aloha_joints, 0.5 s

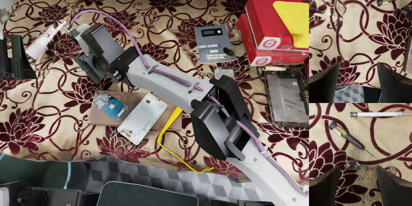R joints 52 157 140 -17 -1 -1, 423 231 41, 49 67 -57, 81 -59 0, 60. L joints 13 77 64 -44 7 10, 313 380 161, 56 1 -83, 1 -100 0, 61. Camera 54 -1 558, 43 5 -90, 5 -100 -3
[0.229, 1.347, 1.118, -0.762, 0.124, 0.177, 0.70, 0.910, 2.747, 2.444, -0.297, -0.020, -0.015, 0.69]

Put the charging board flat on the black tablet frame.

[0.229, 1.347, 1.118, -0.762, 0.124, 0.177, 0.69, 0.914, 2.764, 2.425, -0.248, -0.018, -0.013, 0.69]
